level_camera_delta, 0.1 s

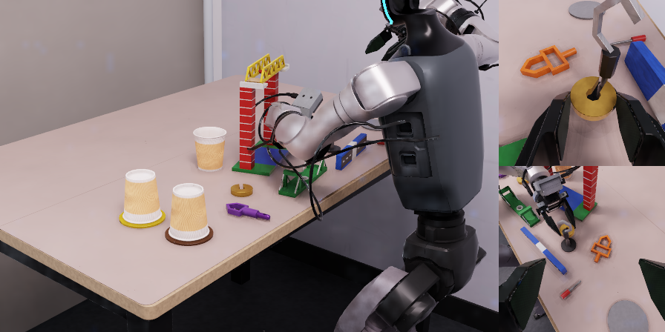R 299 356 1602, -77 59 -24, -28 1 96, 82. L 169 522 1508, 60 42 68, 75 -1 -66, 38. Camera 564, 0 37 93, 100 -1 0

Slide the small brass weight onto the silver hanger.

R500500500500500500500 L504500502500500499488
